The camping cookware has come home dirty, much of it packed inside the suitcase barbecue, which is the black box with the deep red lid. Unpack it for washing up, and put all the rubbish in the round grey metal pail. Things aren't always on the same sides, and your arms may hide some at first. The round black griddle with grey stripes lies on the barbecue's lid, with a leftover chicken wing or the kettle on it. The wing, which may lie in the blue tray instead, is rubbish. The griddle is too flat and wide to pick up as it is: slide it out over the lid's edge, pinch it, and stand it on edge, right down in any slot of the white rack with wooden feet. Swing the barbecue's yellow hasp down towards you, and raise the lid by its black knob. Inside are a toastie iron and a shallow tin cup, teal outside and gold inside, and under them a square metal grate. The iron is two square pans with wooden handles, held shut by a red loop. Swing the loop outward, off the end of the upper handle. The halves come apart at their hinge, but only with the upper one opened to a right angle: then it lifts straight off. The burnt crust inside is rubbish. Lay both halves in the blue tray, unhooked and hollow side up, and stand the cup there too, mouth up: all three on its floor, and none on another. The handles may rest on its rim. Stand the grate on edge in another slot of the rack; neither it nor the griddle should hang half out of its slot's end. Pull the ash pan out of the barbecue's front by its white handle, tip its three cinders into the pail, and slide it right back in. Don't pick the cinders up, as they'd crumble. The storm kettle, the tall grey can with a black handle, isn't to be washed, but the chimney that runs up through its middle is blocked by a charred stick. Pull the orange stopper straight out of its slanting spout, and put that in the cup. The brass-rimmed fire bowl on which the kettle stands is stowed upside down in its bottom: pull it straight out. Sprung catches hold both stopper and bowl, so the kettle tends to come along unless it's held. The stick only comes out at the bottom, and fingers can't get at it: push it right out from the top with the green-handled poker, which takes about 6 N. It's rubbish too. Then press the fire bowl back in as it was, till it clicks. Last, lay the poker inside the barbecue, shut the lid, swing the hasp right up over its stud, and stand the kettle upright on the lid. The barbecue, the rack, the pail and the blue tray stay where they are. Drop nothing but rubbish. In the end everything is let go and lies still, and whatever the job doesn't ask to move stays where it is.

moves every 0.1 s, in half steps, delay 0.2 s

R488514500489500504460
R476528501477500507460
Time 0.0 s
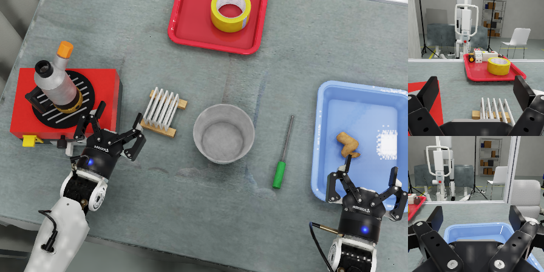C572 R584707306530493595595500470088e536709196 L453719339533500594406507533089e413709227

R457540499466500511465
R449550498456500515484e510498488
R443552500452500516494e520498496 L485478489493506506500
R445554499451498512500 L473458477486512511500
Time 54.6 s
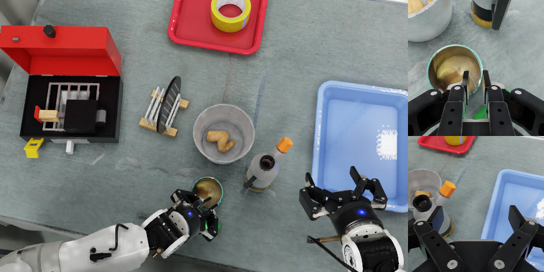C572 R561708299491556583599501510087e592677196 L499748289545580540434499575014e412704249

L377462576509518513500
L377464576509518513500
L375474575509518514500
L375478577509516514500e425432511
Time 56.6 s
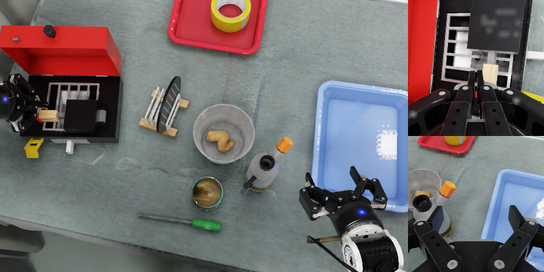C572 R561708299491556583599501510087e592677196 L402733343536588530490471595006e372657271

L492526500
L481528496
L472522493
L461514498e502486508
L457510499e502482512
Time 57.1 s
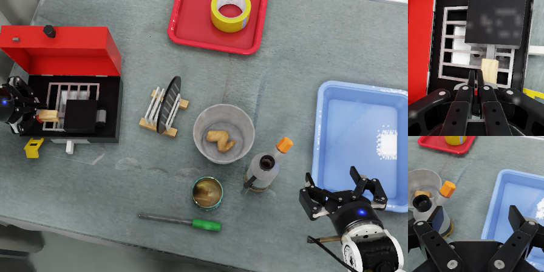C572 R561708299491556583599501510087e592677196 L400737343536588531490471595006e373658271

L456510505
L462518506
L492494500
L518462496498500498500
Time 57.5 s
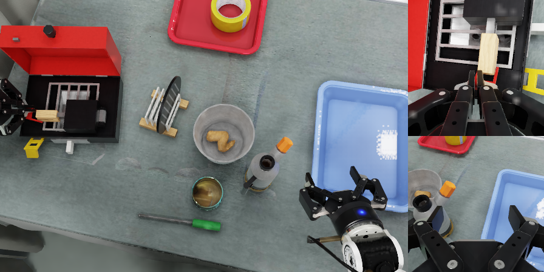C572 R561708299491556583599501510087e592677196 L392740343536588531490471595006e373656272

L528462496498500482533
L525484493500500469533e501490506
L518504486495500468522e510502510
L516506489496502470505
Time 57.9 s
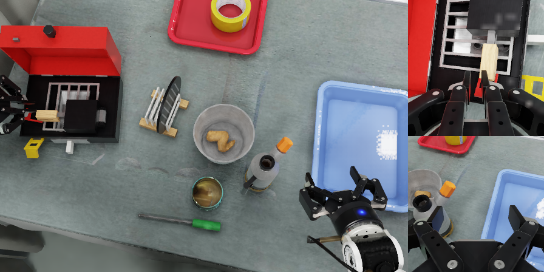C572 R561708299491556583599501510087e592677196 L396735342544585530488473595024e372655272

L516508490496502472500
L513514485495502476500
L508510490498500488500
L501508494
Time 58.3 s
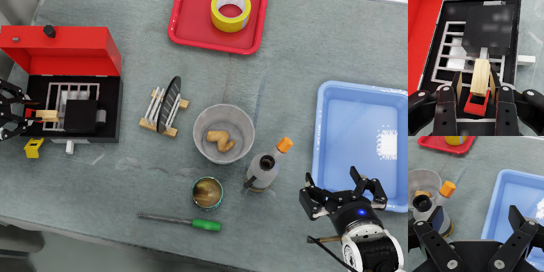C572 R561708299491556583599501510087e592677196 L399735340562574528484478596038e375657274

hold
hold
hold
L507510503
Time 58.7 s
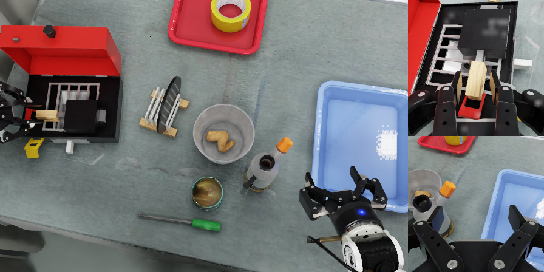C572 R561708299491556583599501510087e592677196 L400736339564572527483479596038e376659274

L516520507
L524526509
L524526509500498498500
L517520505
L511512502
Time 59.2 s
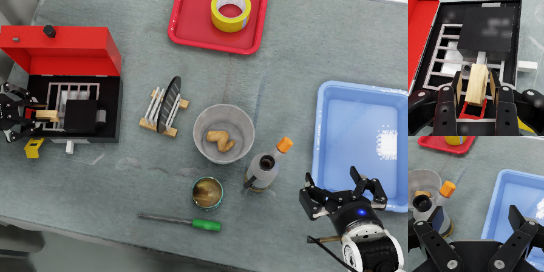C572 R561708299491556583599501510087e592677196 L403740341564572527482479596038e379661276

L504504501500500500463e506494509
L504502501500500500463e506490509
L502500502500502502475
L502498502500500500477
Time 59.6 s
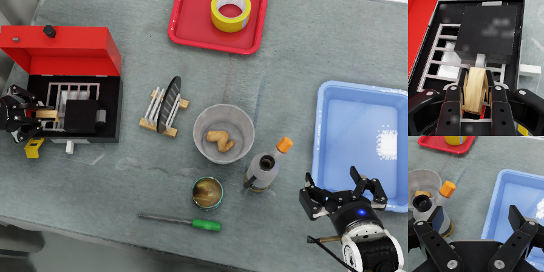C572 R561708299491556583599501510087e592677196 L404742341564572528481480596025e381663277

L502500502500500500477
L502500502500500500477
L504486501500500512490
L506474501501500524490
